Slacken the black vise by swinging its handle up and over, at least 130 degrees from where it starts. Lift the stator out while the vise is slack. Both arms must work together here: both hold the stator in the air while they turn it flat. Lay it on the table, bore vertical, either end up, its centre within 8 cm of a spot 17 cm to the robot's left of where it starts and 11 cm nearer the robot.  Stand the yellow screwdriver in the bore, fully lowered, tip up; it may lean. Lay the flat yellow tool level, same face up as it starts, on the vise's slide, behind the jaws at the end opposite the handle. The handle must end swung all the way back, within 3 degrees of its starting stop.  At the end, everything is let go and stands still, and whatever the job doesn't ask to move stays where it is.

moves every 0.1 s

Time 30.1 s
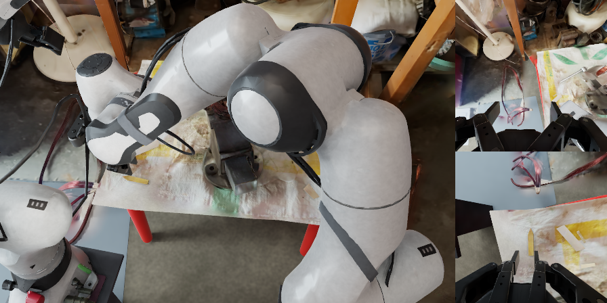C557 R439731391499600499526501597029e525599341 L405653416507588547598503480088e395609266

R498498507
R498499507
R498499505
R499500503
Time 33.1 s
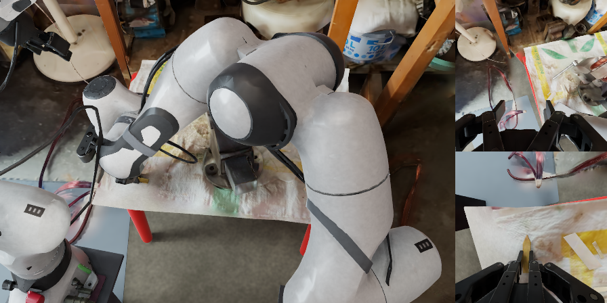C557 R439748392502600499522500598013e519608349 L406665424521590539594493466074e387598279

R500500500500500500487 L499494496
R500500500500500500487 L499497496
L499500496
R500496500500502501490 L501506504499503498469
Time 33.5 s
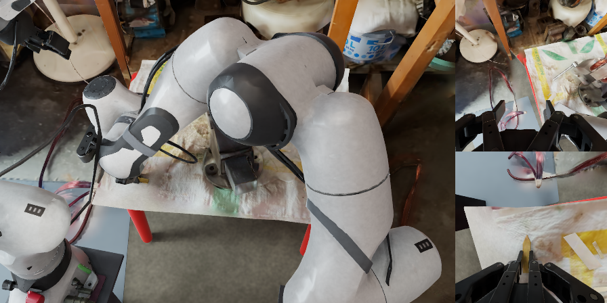C557 R439748392502600499522500598013e519608349 L406664424521589540594493466073e387599278

R499492500501503503490 L504511511497506497469
R502486496501505503490 L507516518496508495482
R504479493501506502490 L511518525495510493492
R514471484501510502490 L513517531495511493512
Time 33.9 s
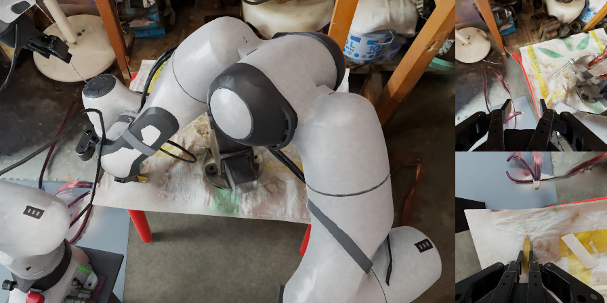C557 R439746393502600500524500597013e519606348 L407669426527590535591488459054e384596284

R522465474500514502490 L512516534495511493511
R534465466500517501490 L514521536494513493500
R542467464500518501490 L516526537493514492493
R545472465500518501490 L516528537494514492491
